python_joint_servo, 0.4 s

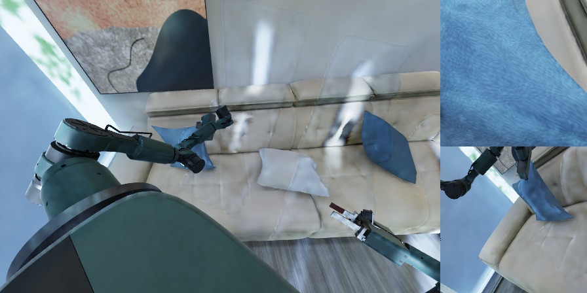R joints 140 -61 14 64 -15 53 -78, 506 -119 480, 5 100 -4, 73 -6 -68, 85. L joints -131 -92 91 -54 -121 -97 47, 588 644 385, -10 85 -52, 74 41 53, 86. Base. Head 40 49. Camera 150 38 1015, 49 46 -74, 64 -77 -7
right.servo_j([2.444, -1.064, 0.241, 1.122, -0.265, 0.920, -1.353])
right.gripper.move(0.085)
left.servo_j([-2.291, -1.607, 1.585, -0.942, -2.107, -1.690, 0.820])
left.gripper.move(0.086)
base.move(0.000, 0.000, 0.000)
head.move(0.698, 0.849)

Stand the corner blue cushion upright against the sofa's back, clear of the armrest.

right.gripper.move(0.086)
left.servo_j([-2.301, -1.640, 1.674, -1.249, -2.039, -1.927, 1.073])
